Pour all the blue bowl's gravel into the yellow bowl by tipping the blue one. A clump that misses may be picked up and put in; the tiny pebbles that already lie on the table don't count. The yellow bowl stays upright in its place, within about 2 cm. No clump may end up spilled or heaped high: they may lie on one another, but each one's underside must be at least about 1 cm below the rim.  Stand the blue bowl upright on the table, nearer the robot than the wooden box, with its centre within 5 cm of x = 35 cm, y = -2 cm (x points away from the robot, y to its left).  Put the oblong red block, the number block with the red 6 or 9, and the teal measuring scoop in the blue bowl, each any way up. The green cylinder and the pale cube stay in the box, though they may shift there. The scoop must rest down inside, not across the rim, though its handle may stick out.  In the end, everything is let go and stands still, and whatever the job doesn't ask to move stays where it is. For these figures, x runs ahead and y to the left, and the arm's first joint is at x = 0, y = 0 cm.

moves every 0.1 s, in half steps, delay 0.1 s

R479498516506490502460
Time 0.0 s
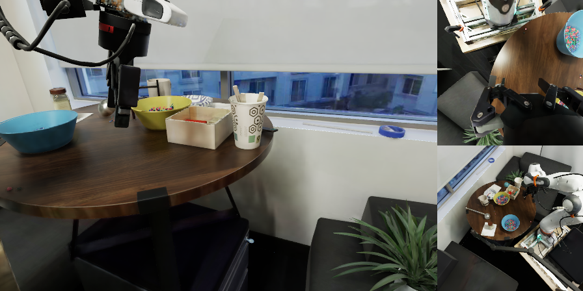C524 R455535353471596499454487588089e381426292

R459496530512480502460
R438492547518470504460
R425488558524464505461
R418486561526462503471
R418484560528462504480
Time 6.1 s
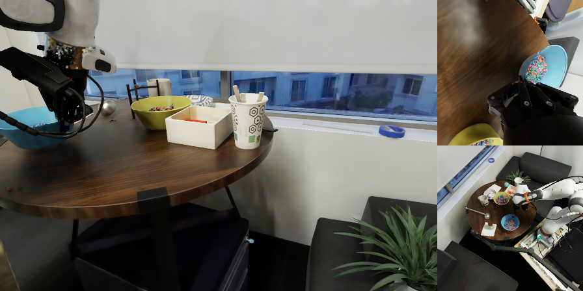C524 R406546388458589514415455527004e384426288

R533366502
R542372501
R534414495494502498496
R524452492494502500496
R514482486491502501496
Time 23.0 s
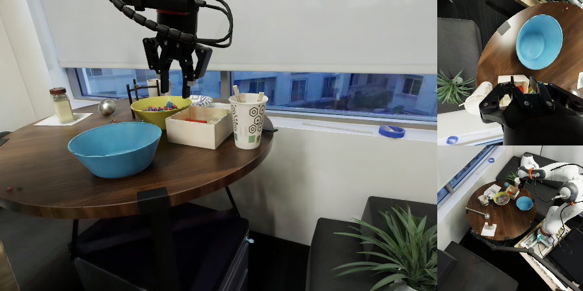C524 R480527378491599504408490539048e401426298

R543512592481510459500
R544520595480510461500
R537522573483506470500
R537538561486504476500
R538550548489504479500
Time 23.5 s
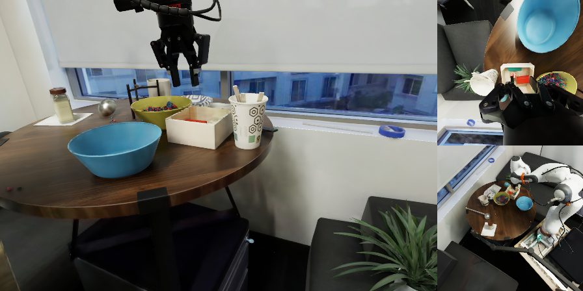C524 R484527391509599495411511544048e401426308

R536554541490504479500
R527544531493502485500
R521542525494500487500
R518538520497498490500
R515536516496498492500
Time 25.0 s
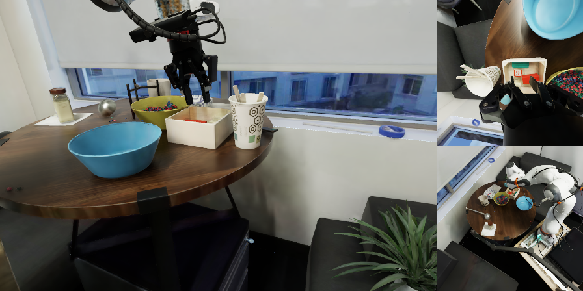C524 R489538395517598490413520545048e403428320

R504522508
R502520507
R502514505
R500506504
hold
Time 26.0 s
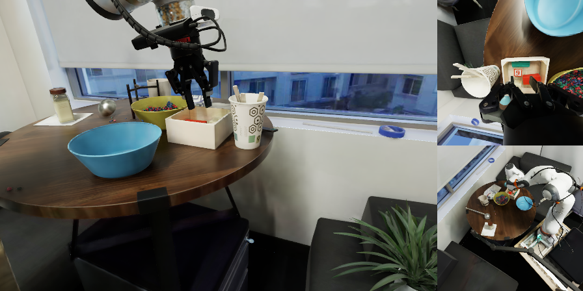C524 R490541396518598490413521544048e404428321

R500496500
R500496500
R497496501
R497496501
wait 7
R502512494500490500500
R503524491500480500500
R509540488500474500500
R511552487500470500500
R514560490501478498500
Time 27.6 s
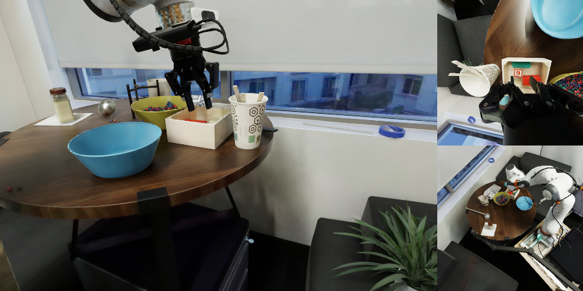C524 R490544395519598492409520536048e404429322

R517568495501486498500
R515554499500490500500
R512538502500494500500
R511522504
R511514506
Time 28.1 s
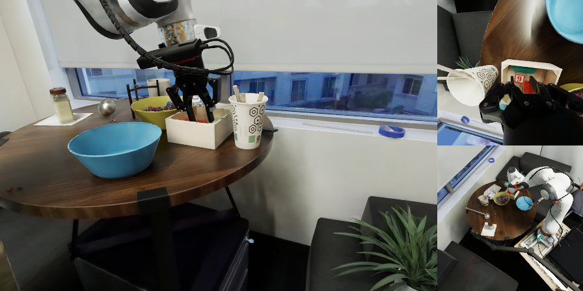C524 R491551394519598493408520532048e405429324

R509510505
R509510505
R510520502
R511530500
R511534498
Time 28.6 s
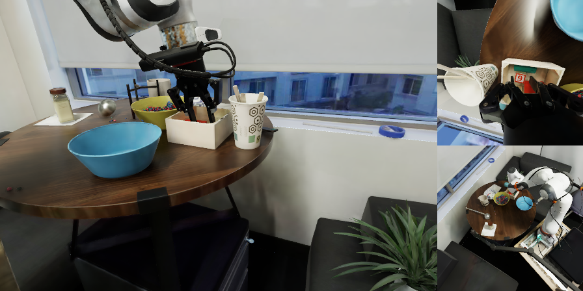C524 R492552394519598494407520531048e406430326

R510536497
R507530498
R504524500
R502514501500498500460
R500508500500498500460
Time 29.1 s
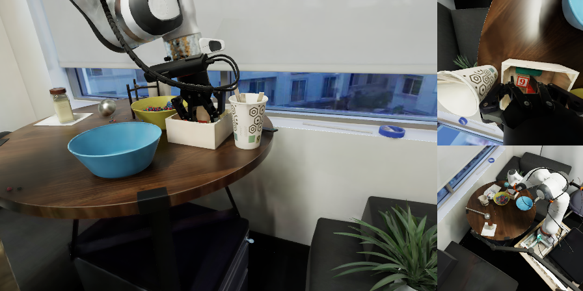C524 R493558394519598493407521531046e407431329

R498504499500498500460
R498502499500500500465
R498502499500500500466
R498502499500500500466
R498502499500500500466
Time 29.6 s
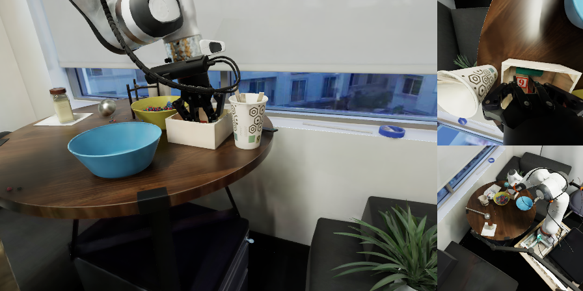C524 R493558394520598494407521530034e406431328

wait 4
R492484499
R484468496
R480434497
R475402497
R476372495
R481354495
R486384493
R491424490
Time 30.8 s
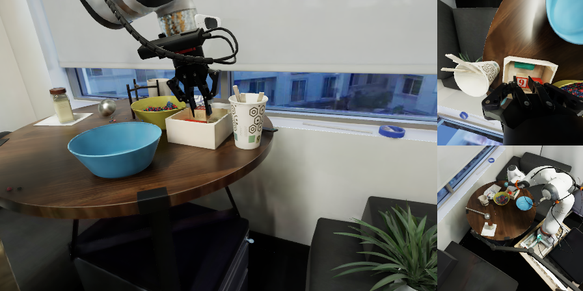C524 R491541395519598496406519529034e404428320

R493462489497506497490
R497482490494506498490
R497488490492504497490
R497488490492504497490
R498488495495504496490
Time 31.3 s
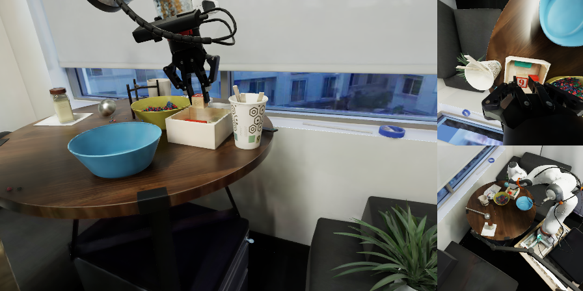C524 R490538394519598495406520529034e403427316

R501486498
R501488498
R501492498
R501496498
hold
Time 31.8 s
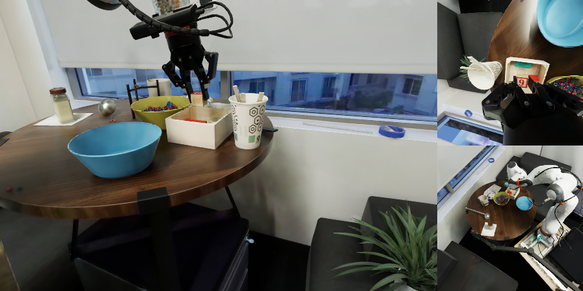C524 R490536394520598493407521531034e403427315

hold
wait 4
R482500480499490502490
R461496462499482502490
R439492446501474503490
R425486436503468503490
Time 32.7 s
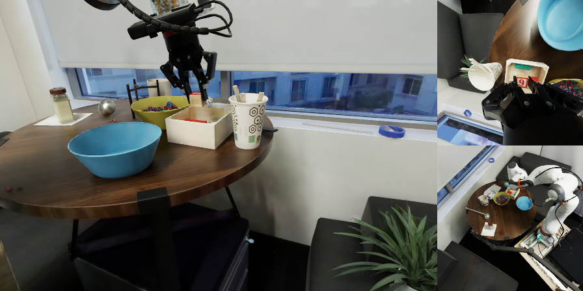C524 R488536391521597492406522526034e401427310

R417484431505464504490
R412484432506464502490
R410488431506464502490
R413490430506464502490
R415494428504466501490
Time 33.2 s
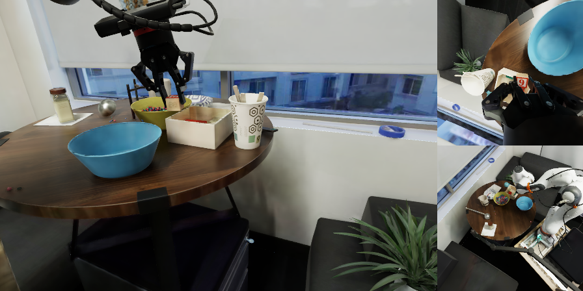C524 R475535380521598496403521509034e396427291

R418496427504466501490
R422506429504468500490
R425514432504470500490
R439536441504474500490
R451554452503480499490
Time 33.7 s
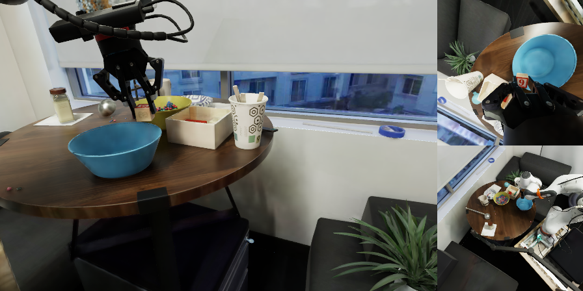C524 R461538368519598500402519493034e390430274

R471568470505484498490
R487572484505490498490
R496564492505492498490
R508556496503494499490
R513550500
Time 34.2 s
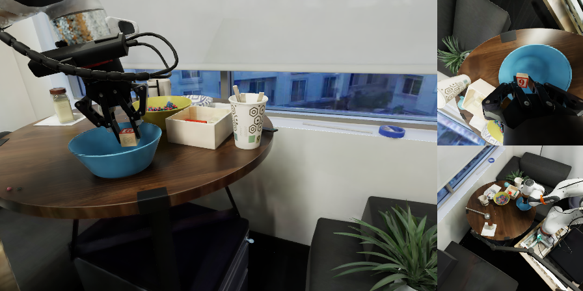C524 R456549363520598502403520487034e388432271

R515542501
R516536502
R516532502
R518528502
R516528502e517490530
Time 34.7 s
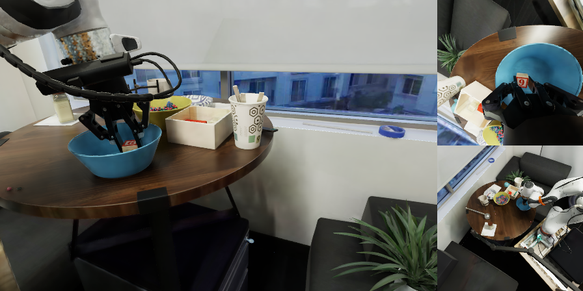C524 R457555363519598502403519486034e390430276

R516522502e514492524
R509516499
R499510502
R497508503505502498514
R498506506505502498507
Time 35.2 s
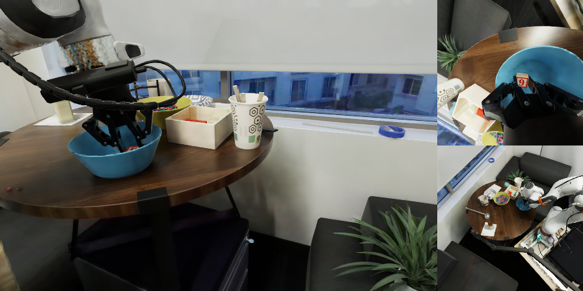C524 R458557362520598501403520486034e391429278

R500504506505500498507
R502502507
R502502507
R502502507
R501502503
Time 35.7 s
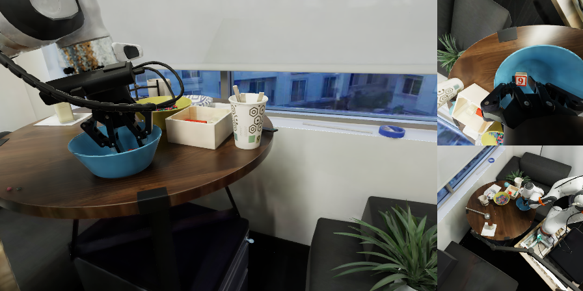C524 R457557363520598502403520486041e391429278

hold
R503502497
R503500497
hold
hold
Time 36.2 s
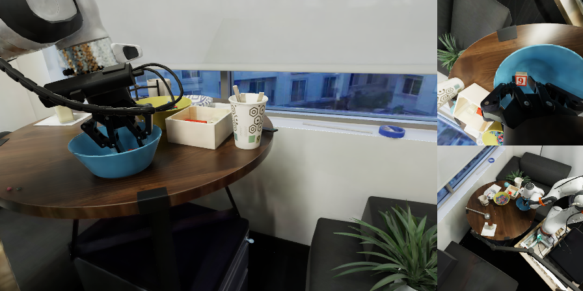C524 R458557363520598503403521487041e391429278

hold
hold
hold
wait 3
R494464500
R488428498
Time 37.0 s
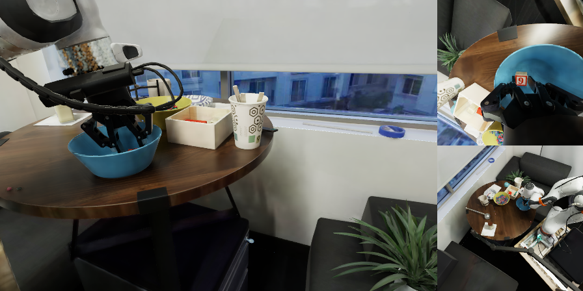C524 R457557363521598503403521486041e390430276

R488386498
R485352499
R493356514504486506507
R497372531504470508507
R505416544503456510506
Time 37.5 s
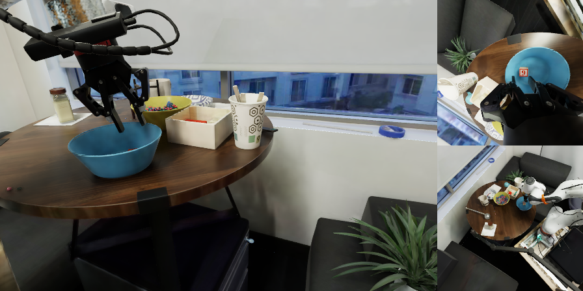C524 R459536364524597503405525483048e386434266

R512452554500450511500
R518478556498446510500
R524488558496446511500
R530492564497446509500
R536492571498444510500
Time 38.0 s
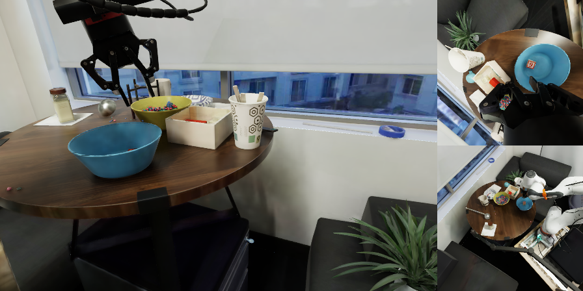C524 R463529372522597510415524454048e393435265

R539496574499444508500
R543496575499444508500
R544498578498444506500
R546500579498444506500
R547502581498446506500
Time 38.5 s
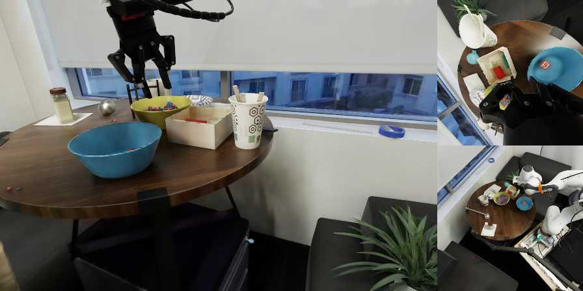C524 R471528384516597516435523427048e403432274

R549502582498446506500
R551504583498446506500
R551506583499446504500
R543522573499456504500
R535532562499468502500
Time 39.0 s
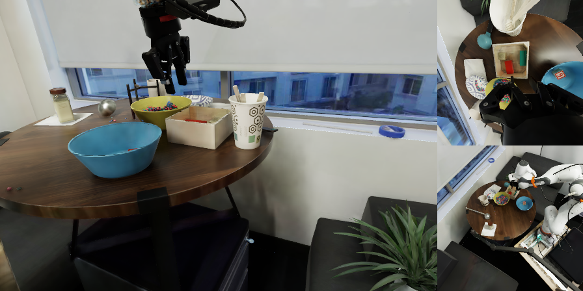C524 R479530396509598519461521410048e411430286

R527538548499476502500
R517528534499484502500
R512524526499490502500
R508522520501494503500
R504522518
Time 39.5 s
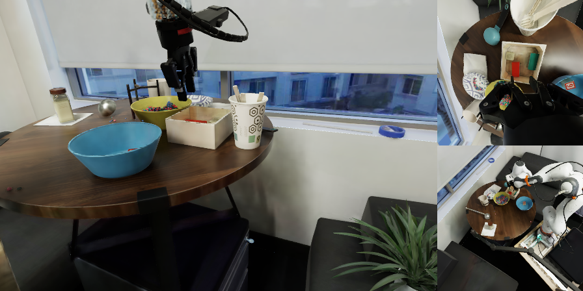C524 R482536401508598519470520407048e414429297

R503522516
R501520515
R498520516
R498520516
R497520514
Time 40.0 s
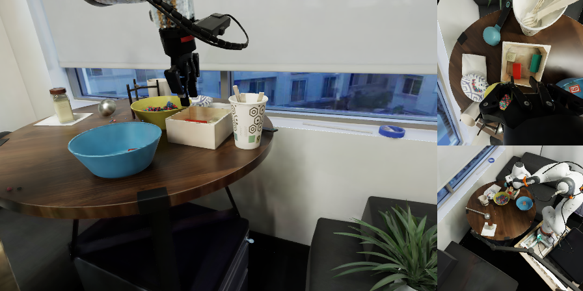C524 R483539402508598519470520407048e414429301

R498514512
R496510511e492498523
R494506511
R495504509
R495502509
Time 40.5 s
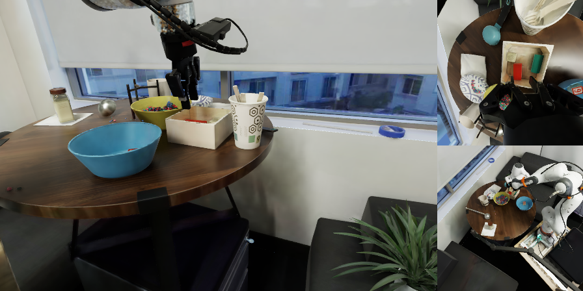C524 R483541403508598519470520407048e413429304

R495502509
R495502507
R498500506
R500498504
hold
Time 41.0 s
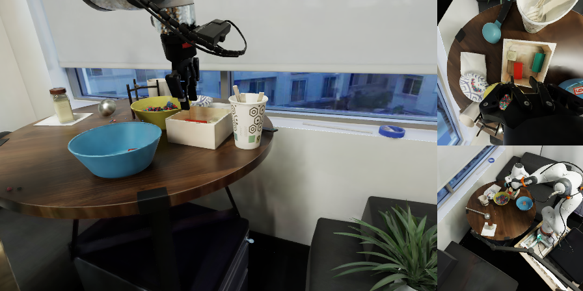C524 R482541404506598520471521407048e413429305

hold
hold
hold
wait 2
R508526503500498500500
R512544507500496500500
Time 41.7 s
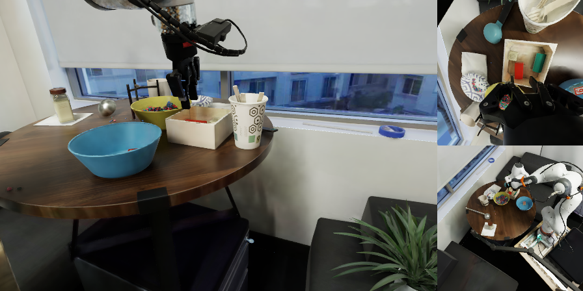C524 R483541404505598521471521407048e413429306

R514546507
R513550511497496497500
R510552514
R504542512
R499532508
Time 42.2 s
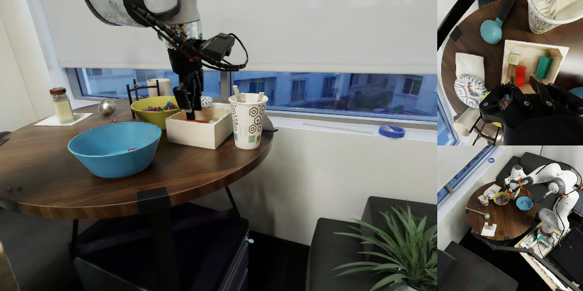C524 R485550405506598519474520405048e415430312

R497522508
R497516508
R497512508
R495510507
R497518508
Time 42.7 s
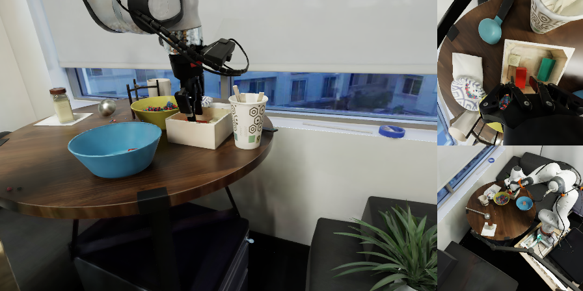C524 R485552406506598519474520406048e419431312

R499524508
R499528508
R499530508
R502524507
R502518505
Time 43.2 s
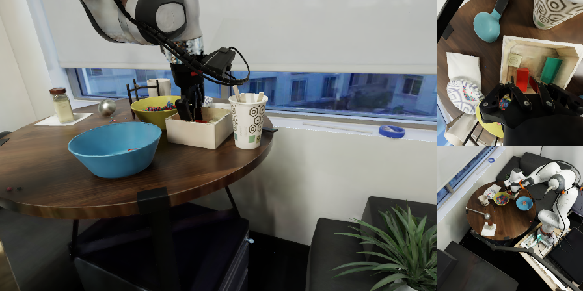C524 R485557407505598520473520406048e424433311

R505508504501500498460
R505500504501500498460
R506494502499500497460
R504494501499500497464
R503496499499500497466
